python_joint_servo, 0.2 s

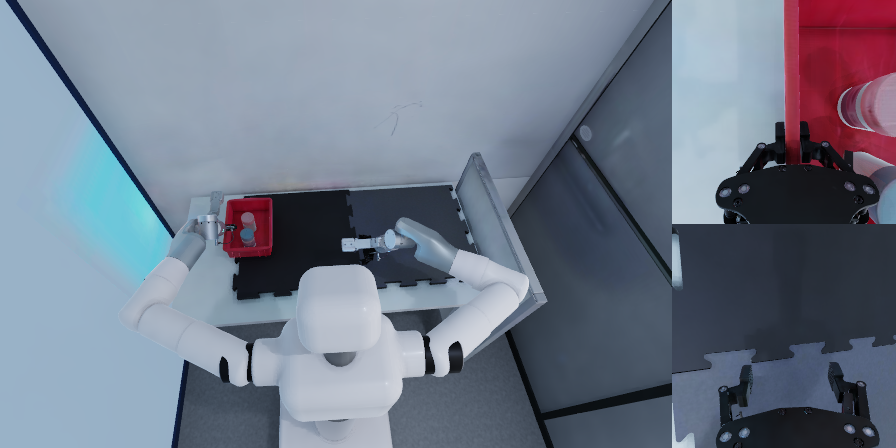R joints 79 55 -89 -112 21 37 39, 448 -105 130, 35 40 -85, 91 6 41, 70. L joints -83 62 93 -81 -109 41 27, 576 407 106, 56 5 -82, 7 -100 -1, 12. Camera -196 26 1246, 56 -3 -83, -4 -100 1
right.servo_j([1.372, 0.961, -1.552, -1.948, 0.373, 0.649, 0.675])
right.gripper.move(0.070)
left.servo_j([-1.442, 1.088, 1.619, -1.407, -1.901, 0.708, 0.470])
left.gripper.move(0.012)

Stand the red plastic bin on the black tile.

left.servo_j([-1.430, 1.031, 1.605, -1.468, -1.981, 0.660, 0.597])
left.gripper.move(0.000)
